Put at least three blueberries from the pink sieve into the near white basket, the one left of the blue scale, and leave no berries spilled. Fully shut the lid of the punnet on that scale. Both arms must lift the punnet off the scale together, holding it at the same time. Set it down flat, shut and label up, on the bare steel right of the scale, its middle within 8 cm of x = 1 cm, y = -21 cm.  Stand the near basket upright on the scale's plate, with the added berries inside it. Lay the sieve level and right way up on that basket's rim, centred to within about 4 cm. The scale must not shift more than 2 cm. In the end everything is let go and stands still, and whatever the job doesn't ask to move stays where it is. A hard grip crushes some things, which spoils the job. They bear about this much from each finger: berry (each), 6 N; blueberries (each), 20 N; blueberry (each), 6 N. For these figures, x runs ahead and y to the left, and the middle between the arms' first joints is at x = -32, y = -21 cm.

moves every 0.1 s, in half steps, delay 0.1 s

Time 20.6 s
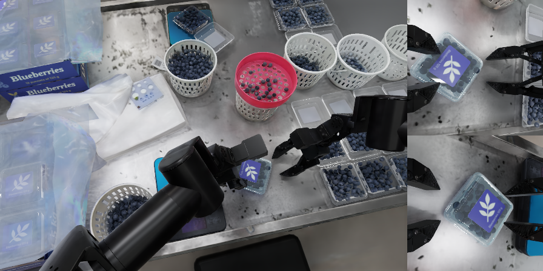C565 R564704315456588485468500595052e658605290 L532696307544588516528503404049e459610232

R486500522499488504507 L476500485490482522507
R484502519500488502500 L488508488492484519500
R480504506500492500500 L497526495496490511500
R479504502 L510536502
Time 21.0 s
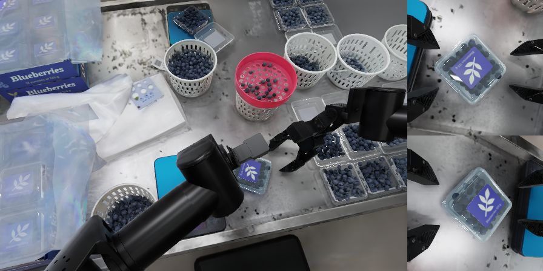C565 R562705320456587480459500591068e653605293 L524697302524596512542501409066e462612235

R480504496 L507536503
R483506495 L506532499
R481506492 L508526501
R481506490 L506526499
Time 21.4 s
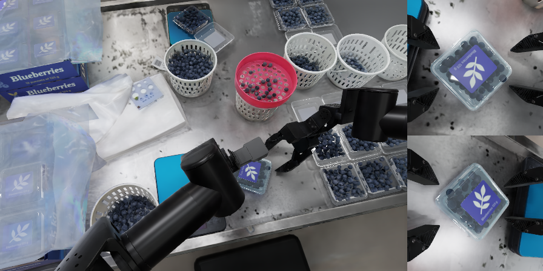C565 R558706320456588480458500591068e650606294 L524704303523597512543501410066e465614236

R489504494 L508514501
R495502495 L508504501
L506498503
R496500497 L506498503
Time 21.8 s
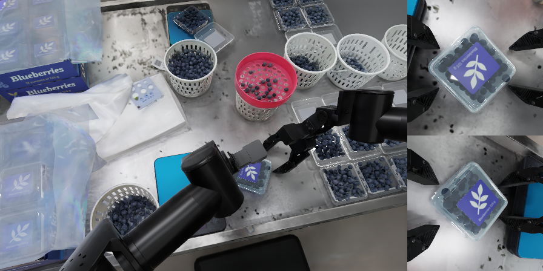C565 R557707319456588480458500591068e649606294 L525707303523596512543501410066e465615235

R496498497 L506498503
R496498497 L506498503
R496500497 L504498503
L504498501
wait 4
R494496497500498502495 L505498505500500498495
R491492492497496504495 L508498510502500498495
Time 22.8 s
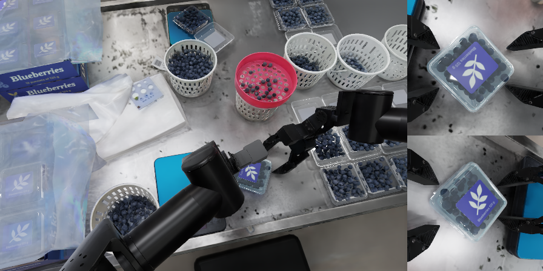C565 R556707319456587480458500591067e648607294 L525707303524596512543501410066e466615235

R493494495498496502492 L507500507500500498492
R498498502500500500492 L502500502500500500492
R499498504500500500492 L498500502500500500492
R502500502500500500492 L500498502500500500492
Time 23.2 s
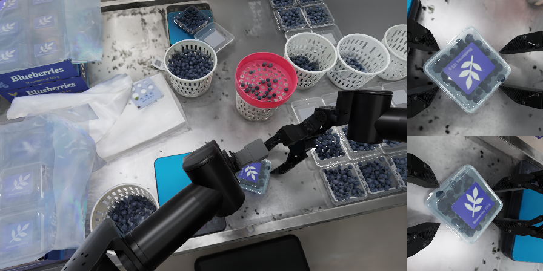C565 R555706317455587478456500590059e648607294 L526707304525596513543501410058e466615236

R499500504502500500492 L500498500500500500492
R499498504502502500492 L502500498500500500492
R499498504500502502492 L502500498500500500492
R498498500500500502492 L502500498500502500492
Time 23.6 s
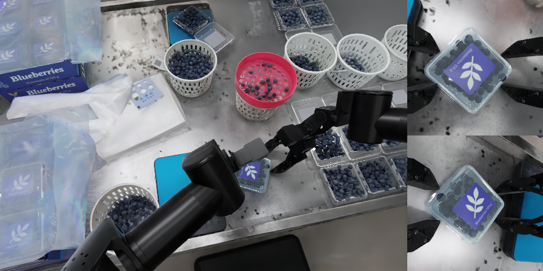C565 R556706318456587479456500590052e648607294 L526707304524596513543502410051e466615236

R498498500500500502492 L504500499500502500492
R496496499500500500492 L504500499500500500492
R496496499500500500492 L504500499500500498506
R494496499500500502492 L504498499
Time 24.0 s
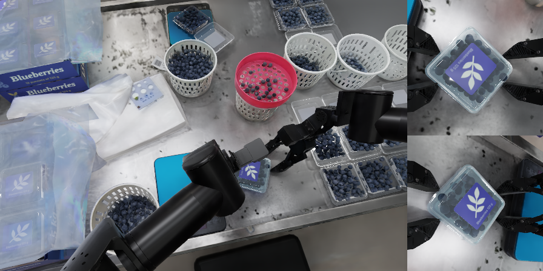C565 R556706318456587479457500590046e648607294 L525707304524596513543502410047e466615236

R494496499500498502492 L504498499
R494496499500498502492 L504500501
R494496499500500502492 L504500501
R494496499500500502492 L504498501
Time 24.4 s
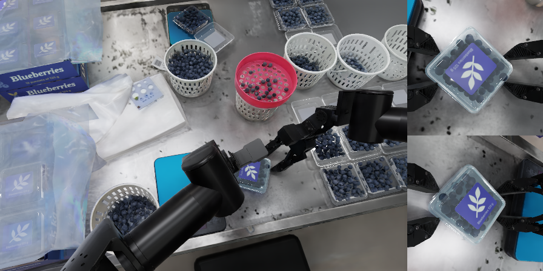C565 R556706318456587478457500590042e648606294 L525707304524596513543502410047e466615235

R494496499500500502495 L506498501
R494498497500500502492 L506498501
R494498497500500502495 L506498501
R494498497500498502495 L506498501
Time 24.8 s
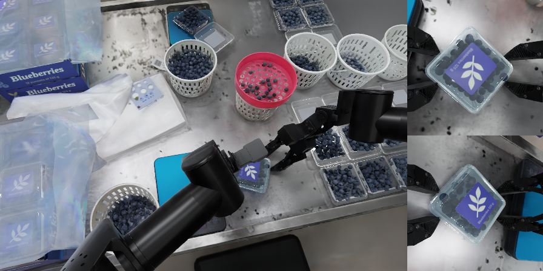C565 R556706318456587478457500590040e649606294 L525707304524596513543502410047e466615235

R496482497500498502506 L508482501
R500466498 L512466500
R502452500 L513454505
R502448502 L513450507
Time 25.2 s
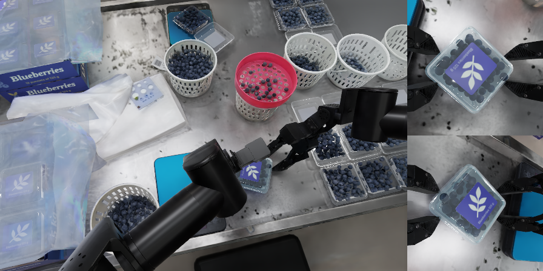C565 R557703318456587478456501590039e651605294 L526703303524596512543501410047e465614236

R502448500 L513450507
R502448500 L513450507
R502450500 L513450507
R500450502 L513450507
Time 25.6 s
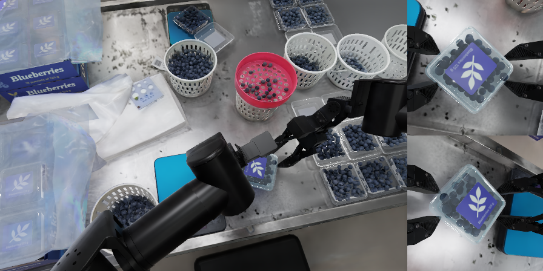C565 R559694318456587478457501590039e655601295 L528694303524596512543501410047e464613237

R498468502 L509468506
R496484501 L507486507
R494494497 L506494503
R494496497e501508494 L506496503
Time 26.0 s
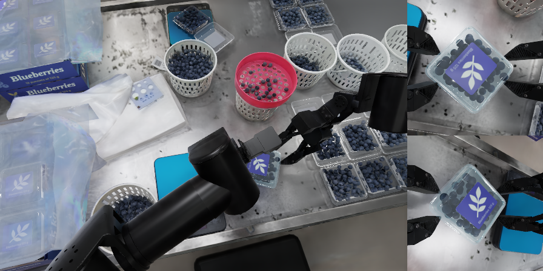C565 R560689318456587478456500590039e658599295 L529690303524596513543501410047e464612239

R494496499 L506496503
R493496497 L506496503
R493496497 L506496503
R493496497 L506496503
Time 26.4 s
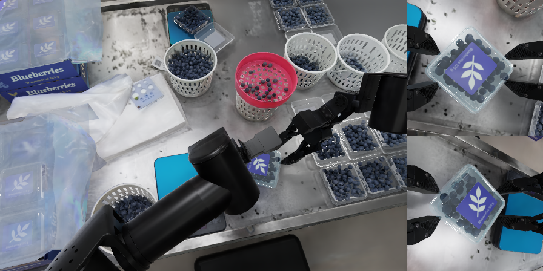C565 R560689318455587478457500590038e658600294 L529690303524596513543501410047e464612239

R509516496 L520514502
R523534494 L535532500
R530554491 L543550498
R526562491 L539558497
R514558492 L525556497
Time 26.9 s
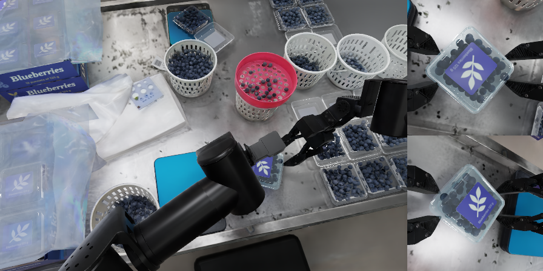C565 R564696318455587479456499590038e659601292 L533697304524596513543502410046e468615239

R501552492 L513548498
R493536495 L506534499500500500506
R495526493500500500506 L506524499
R495512495 L508510501
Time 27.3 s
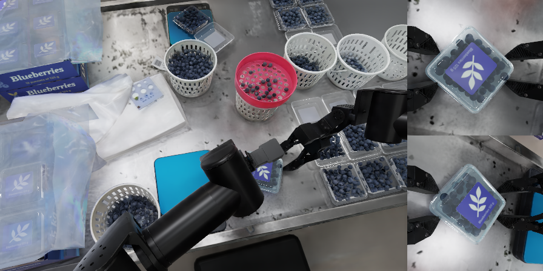C565 R566705318455587479457500590038e656605291 L534706303524596513543501410046e471618238

R495504495 L508502501
R494500497 L507500503
R493498497 L507498503
R493498497 L507498503
R494498497 L507498503
R495498495 L507498503
R493498495 L507498503
R494498497500498502540 L506498501500502498533
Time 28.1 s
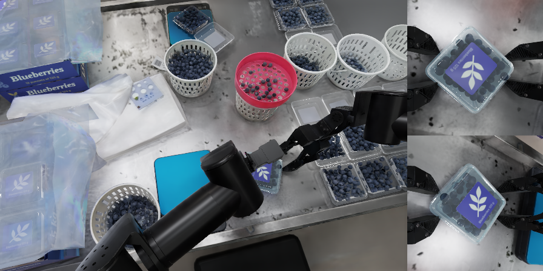C565 R566706318456587479457500590037e656605291 L535707303524596513543501410046e471619238

R496498497500498502540 L504498501500502498533
R500500500500500502540 L500500500500500500526
R507504503500502500540 L492502500500500502510
R515478507500502498529 L484476497
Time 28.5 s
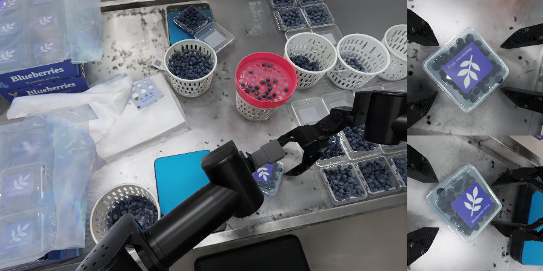C565 R564705317454586478456499590080e656605291 L536706303525596513542501409077e471618238

R522452510500502498518 L479450494
R520428522500510500507 L462432495
R517416528500518500500 L451424493
R507414536502534500500 L421420487
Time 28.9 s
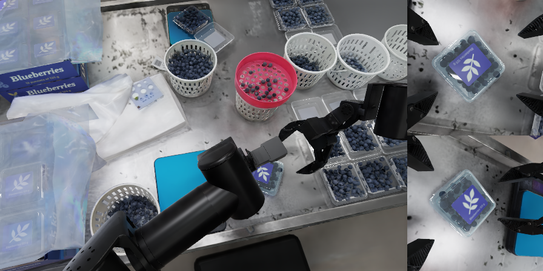C565 R567695318453586479460501592104e661601291 L534696301526596512541500409078e466614237

R498414542502546502500 L398418479
R497418538502548502500e526498479 L381420475501496504500
R496420540502550502500e517508477 L382420469
R492422541499552504500 L379426461503494505500
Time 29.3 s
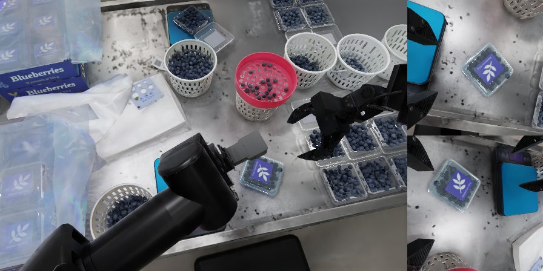C565 R566680325449586494487499599104e668597289 L519681297527596512541500409078e454604230

R493424549500550502500 L375434452505492505500
R489426559500550500500 L375456429507486505500
R487428567500550500500 L401486420507492507500e450242472
R490456543500530502500 L412494428502488509500e481240523
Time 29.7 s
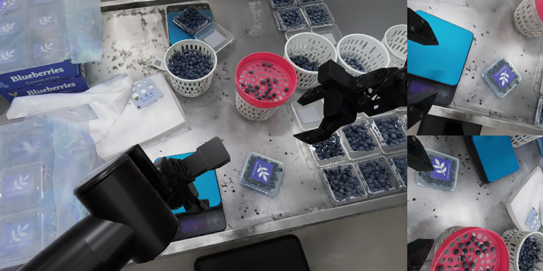C565 R565665335450586513524500597104e664602287 L500667289528594519546504412078e441579213

R488460551498530502500 L395506411504478511500e517268530
R496458575495544495500 L377514395512472512500
R481442598494550497500 L385522378513470509500
R491442622496554491500e420448578 L396524383513470507500
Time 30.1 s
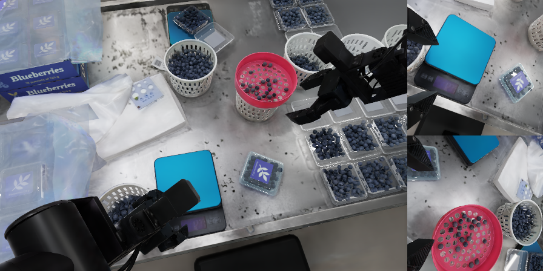C565 R562655346456586525551501586104e650607292 L483667272523591534559514421078e441535215

R492448617496550491500e422450569 L421524402509476504500
R492454604495542493500e428452558 L436522417507480503500
R495476558497522495500 L464512454504490503500
R501494518498506498500 L484508477
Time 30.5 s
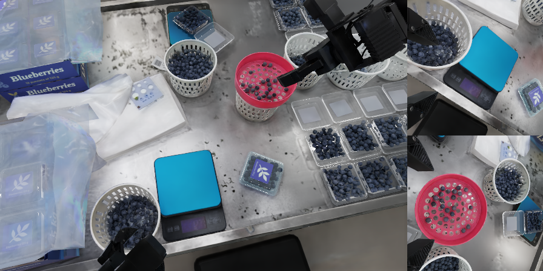C565 R560647365468589534573500568104e637600302 L470670256515588545571522433078e443531211

R502504500 L494500499
R504504501 L494500499
R504502501 L494500499
R504502501 L496500499
R504502501 L496500499
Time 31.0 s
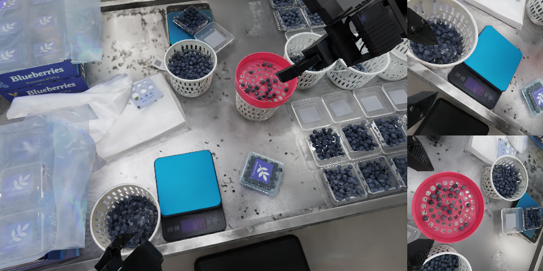C565 R560646366469589534574500567104e636599304 L469671254515588544571522433078e443531211

L496500499
hold
hold
hold
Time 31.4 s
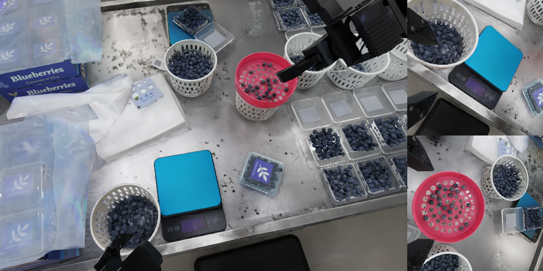C565 R560646366469589533574500567104e636599304 L469671254515589544571522433078e443532211

R489514514500496500460 L502518511500500500466
R477526526500492500460 L504536521500498500466
R455538542502484500460 L513546529502498500472
R441548556502480500460e473438538 L517550530502498498489
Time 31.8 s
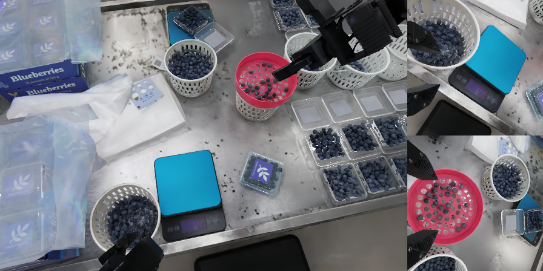C565 R557651370467589532571501570074e634596306 L468675256513589544571523433051e441536211

R439556562502478498460e450434539 L517548530
R446560571503476494467 L515548527
R453550554503480494480 L511528516
R463536544503486496492 L509510508
